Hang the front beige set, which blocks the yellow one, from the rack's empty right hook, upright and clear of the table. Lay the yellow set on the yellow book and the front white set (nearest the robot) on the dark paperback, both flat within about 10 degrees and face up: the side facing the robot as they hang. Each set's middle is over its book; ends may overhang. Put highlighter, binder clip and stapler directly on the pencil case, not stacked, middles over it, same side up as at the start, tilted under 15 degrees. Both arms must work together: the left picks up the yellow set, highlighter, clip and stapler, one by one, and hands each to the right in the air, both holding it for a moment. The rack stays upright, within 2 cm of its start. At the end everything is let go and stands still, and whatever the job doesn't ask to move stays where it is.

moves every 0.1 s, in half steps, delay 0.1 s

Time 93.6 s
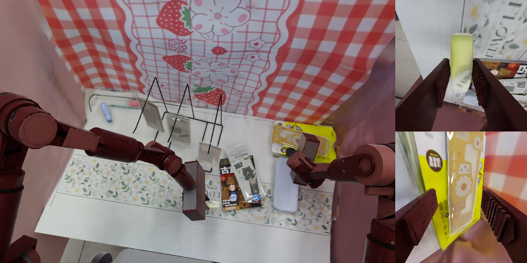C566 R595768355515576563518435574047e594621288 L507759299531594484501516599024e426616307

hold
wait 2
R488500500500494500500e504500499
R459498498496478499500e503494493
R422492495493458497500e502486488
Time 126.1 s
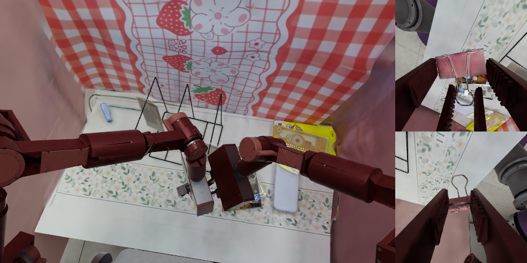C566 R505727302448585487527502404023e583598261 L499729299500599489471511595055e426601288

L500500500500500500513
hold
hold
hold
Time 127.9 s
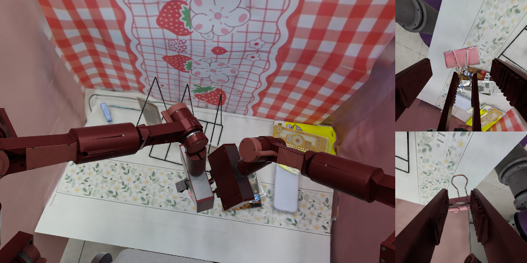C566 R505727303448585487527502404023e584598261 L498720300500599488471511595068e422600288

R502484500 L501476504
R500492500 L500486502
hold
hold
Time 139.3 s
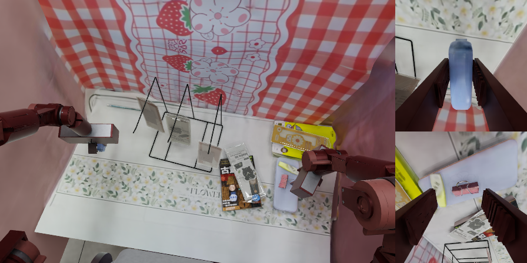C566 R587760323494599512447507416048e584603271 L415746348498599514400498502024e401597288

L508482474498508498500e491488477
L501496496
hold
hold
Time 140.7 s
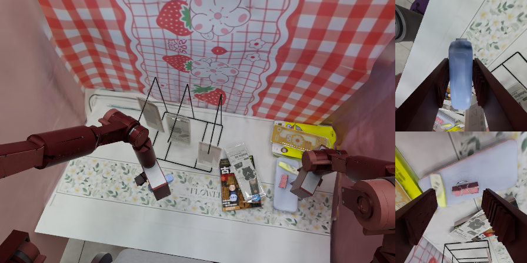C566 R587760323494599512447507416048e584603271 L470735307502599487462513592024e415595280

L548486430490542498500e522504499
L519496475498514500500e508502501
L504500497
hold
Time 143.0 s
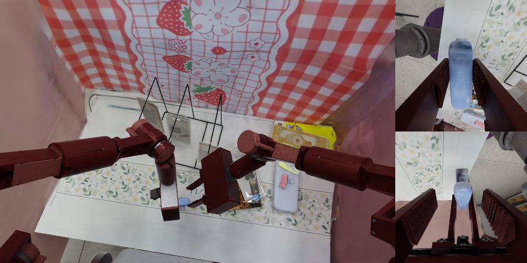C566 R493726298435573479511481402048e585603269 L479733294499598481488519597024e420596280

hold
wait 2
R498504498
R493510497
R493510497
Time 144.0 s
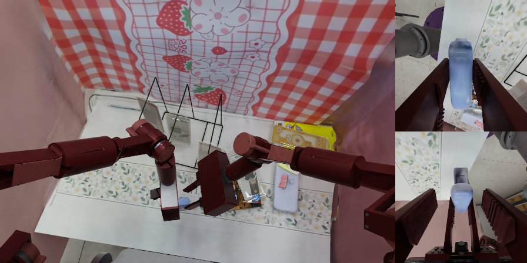C566 R491729297435572478512481402048e584605271 L479733294499598481488519597024e420596280

R494506499
R496506499e507508509
R496506499e511508508
R496502499
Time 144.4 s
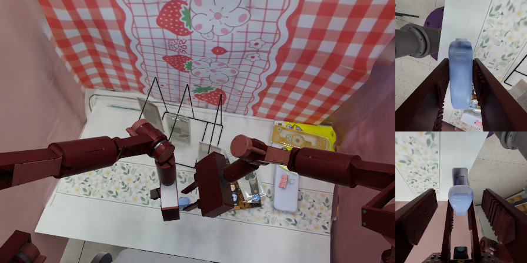C566 R490730296435572478512481403048e584606273 L479733294499598481488519597024e420596280

R498502498
R498504498
R498504498
R496504499
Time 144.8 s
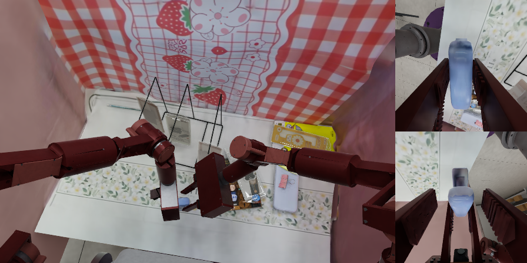C566 R489731296435572478512481403048e584606274 L479733294499598481488519597024e420596280

R496504499
hold
R498502498
R496504499
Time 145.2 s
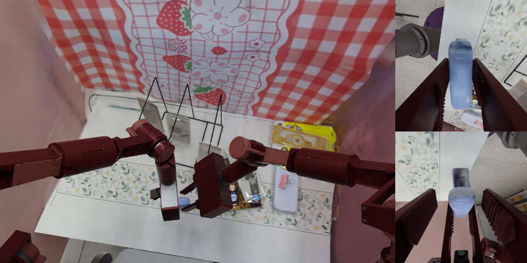C566 R489731296434572478511481403048e584607274 L479733294499598481488519597024e420596280

R496504499e509508509
R496504499e509508509
hold
R500500500500500500494
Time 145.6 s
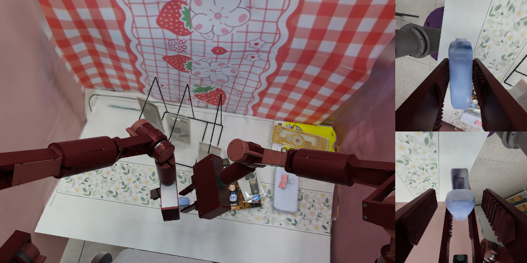C566 R488732295435572478512481403048e585608275 L479733294499598481488519597024e420596280

R500500500500500500494
R498500500500500500489
R500500500500500500489
R500500500500500500489
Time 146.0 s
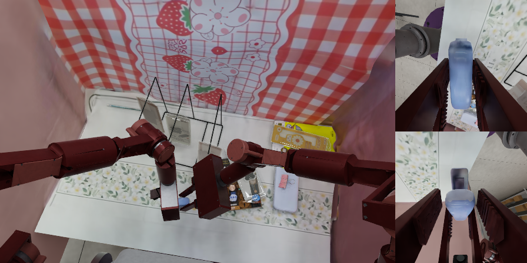C566 R488732295435572478512481403036e585608275 L479733294499598481488519597024e420596280

R500500500500502500489
R500500500500500500489
R500500500500500500489
R500502500500500500489
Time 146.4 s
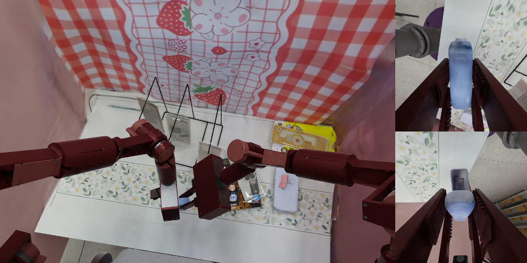C566 R488733295435572478511481403026e585608275 L479733294499598481488519597024e420596280

R500500500500500500494
R500500500500500500494
R500500500500500500494
R500500500500500500504
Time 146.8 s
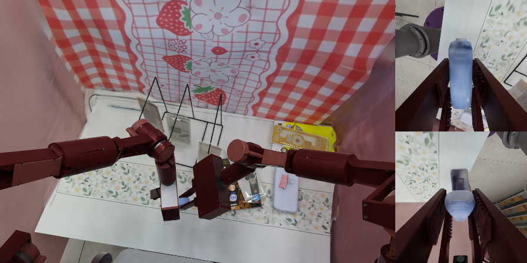C566 R488733295435572478512481403026e585608276 L479733294498598481488519597024e420596280

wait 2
L500500500500500500516
L500500500500500500516
L500500500500500500505
hold
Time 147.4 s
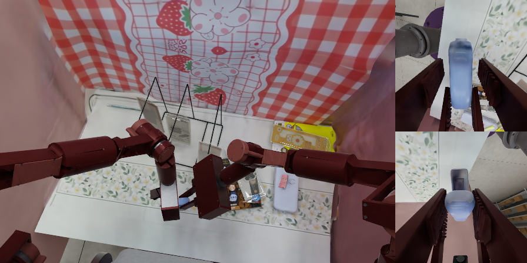C566 R488733295435572478512481403026e585608276 L479733294498598481488519597039e420596280

hold
hold
L500488502500500500511
L501478504500500500511
L500486502
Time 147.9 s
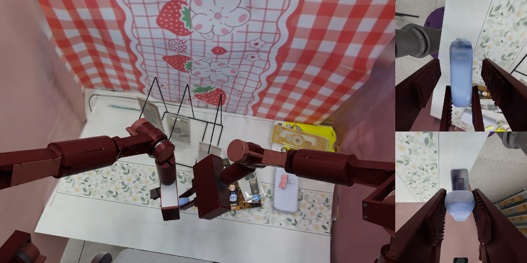C566 R488733295435572478512481403026e585608276 L480731295498598481488519597048e419595280

L500486502
L499482504e485498506
L501484504e483498509
L500486502
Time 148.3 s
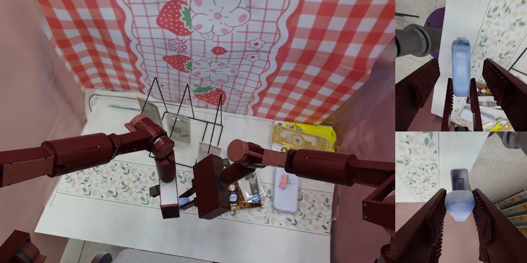C566 R488733295435572478512481403026e585608276 L480728295499598481488518598050e417594279

L500486502
L501486504
L501488504
R500494500 L498482502
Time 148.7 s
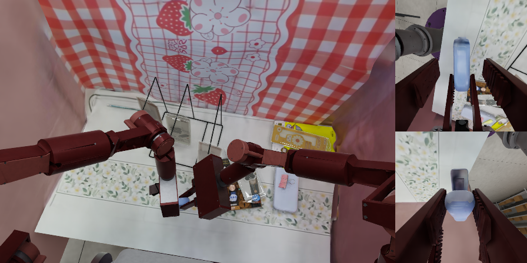C566 R488733295435572478512481403026e585608275 L480725296499598481488519597050e415594279

R502488500 L499476504
R502486500e513496494 L501474506
R500486502e513498494 L501474506
R500490502 L501486504
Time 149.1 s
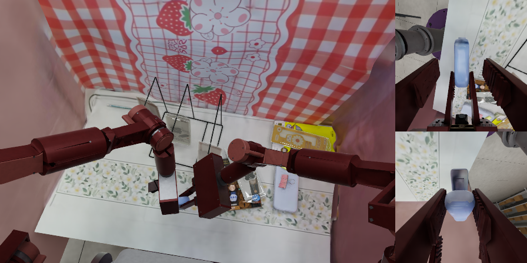C566 R488730295435572478511481402026e586607274 L480720297499598481488519597050e414593278

hold
hold
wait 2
R520516501497504496500e496498499
R571554500494510487500e483494494
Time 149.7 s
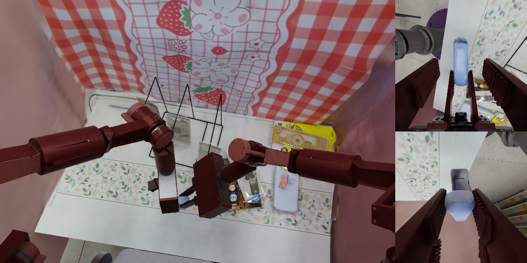C566 R489730296435573478511481402026e586607274 L480719297499598481488519597050e413593278

R625584500491518477500e474488492
R651586498490522473500e468488489
R641568499493522477500e468488489
R593538500496516484500e477492493
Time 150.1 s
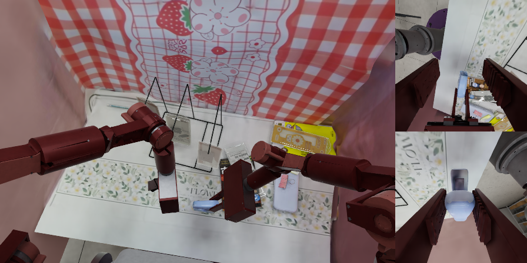C566 R511744296443580481497475403026e582605272 L480719297499598481488519597050e413593278

R536514501499506492500e491496497
R506502501
hold
hold
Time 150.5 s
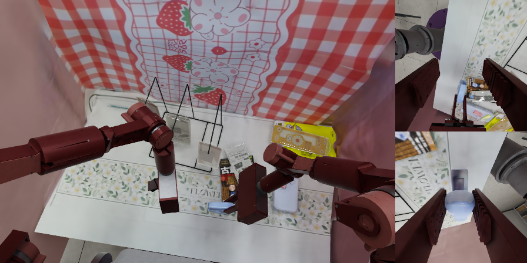C566 R523749295448583483488473404026e580604271 L480719297499598481488519597050e413593278

hold
R524510511502504500500e510502502
R586530538511510492500e525504506
R662550557521516481500e537504505
R718560554524518472500e545504505
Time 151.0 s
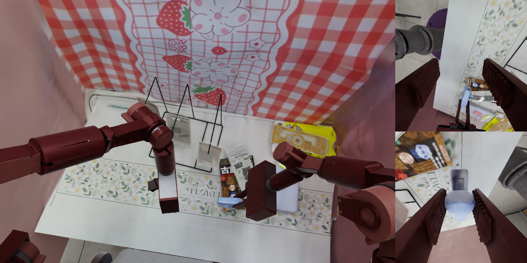C566 R531752299449585488485478404026e581604272 L480719297499598481488519597050e413593278

R735558532522518468500e548506507
R709544507516516469500e539506506
R637524494507510479500e525504502
R552508496501504494500e510502502
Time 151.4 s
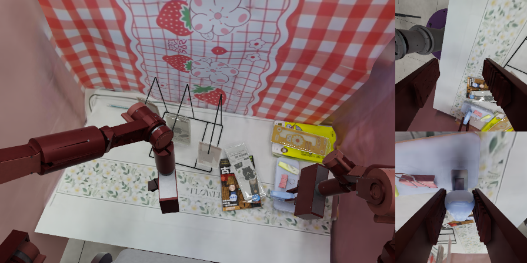C566 R582764307472596509470500405026e591605273 L480719297499598481488519597050e413593278

R508502499
hold
hold
hold
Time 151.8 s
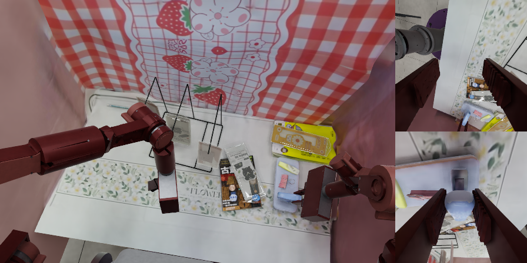C566 R585765306473596509469500405026e592606273 L480719297499598481488519597050e413593278

R500508500
R500516500
R500518498
R500518498
R498520500
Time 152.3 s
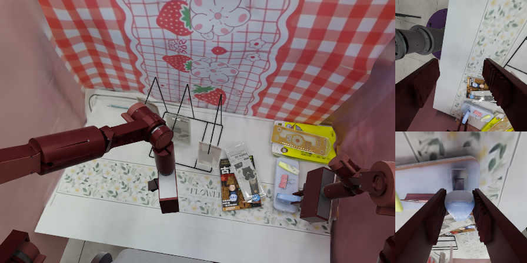C566 R585768305473596508470500405026e594607275 L480719297499598481488519597050e413593278

R498520500
R500510498500500500514
R500502500500500500513
hold
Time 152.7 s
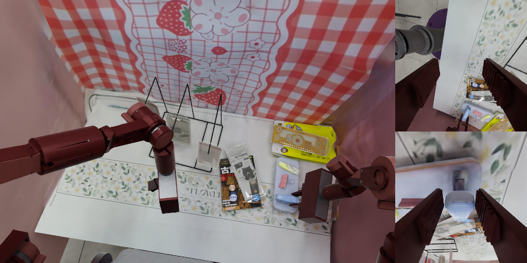C566 R585771305473596508469500405036e596610277 L480719297499598481488519597050e413593278

hold
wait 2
R504490497
R506478497
R506474499500500500511
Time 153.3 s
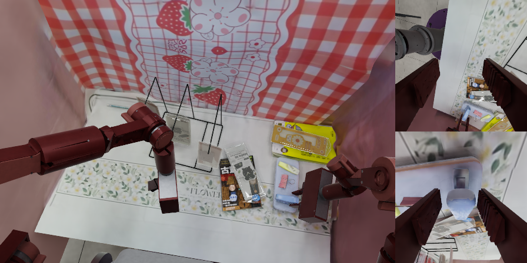C566 R585770306473596509469500405039e595609276 L480719297499598481488519597050e413593278

R504476499500500500512
R504476499
R504474499
R502474500
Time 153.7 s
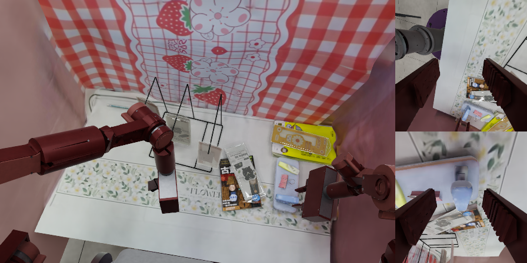C566 R586765305472596509469500405050e593605273 L480719297499598481488519597050e413593278

R502474500
R504474499
R504476501
R502486502
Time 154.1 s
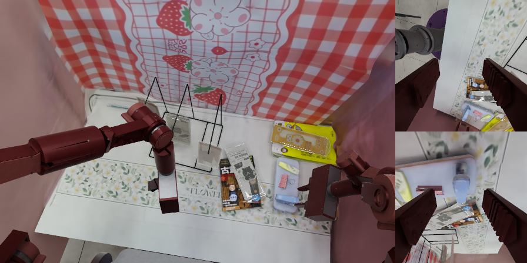C566 R587759305472596509469500405050e590602268 L480719297499598481488519597050e413593278

hold
hold
hold
R491480507e488490486
R467432525502498502500e460468451
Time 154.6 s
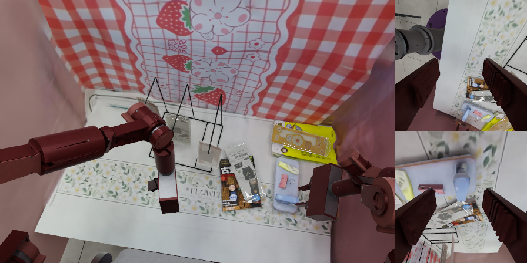C566 R587758305472596509469500405050e589601267 L480719297499598481488519597050e413593278

R448382534e434450413
R445360526e423450392
R455372511e428462397
R474416504501500496500e451480428
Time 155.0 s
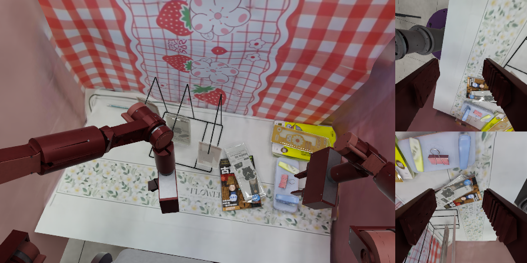C566 R578736310471595509469500405050e577592251 L480719297499598481488519597050e413593278

R492466501e479492471
R500494500
hold
hold
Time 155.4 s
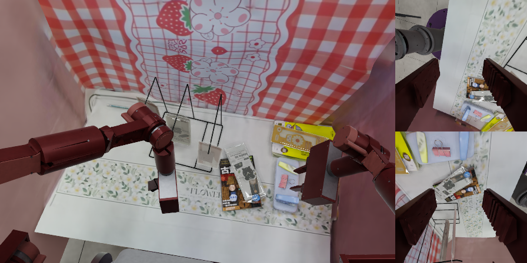C566 R574725311472596510469501405050e571589242 L480719297499598481488519597050e413593278

hold
hold
hold
hold
